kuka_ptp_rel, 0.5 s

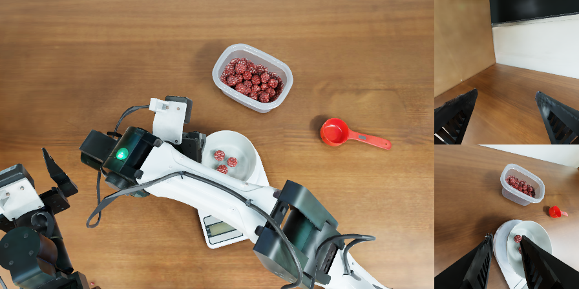R joints 62 135 121 -79 45 71, 321 93 125, 60 -37 -71, -23 -93 29, 37. L joints 26 20 9 7 -1 2, 241 366 212, 89 45 -10, 45 -89 -2, 95. Camera 29 35 897, 34 1 -94, 0 -100 -1

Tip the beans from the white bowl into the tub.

R: PTP_REL {A1 0.03, A2 -0.12, A3 -0.39, A4 0.27, A5 0.42, A6 -0.08}
R: GRIP(37.3)
L: PTP_REL {A1 0.43, A2 -0.01, A3 0.02, A4 -0.08, A5 0.47, A6 -0.02}
L: GRIP(95.2)
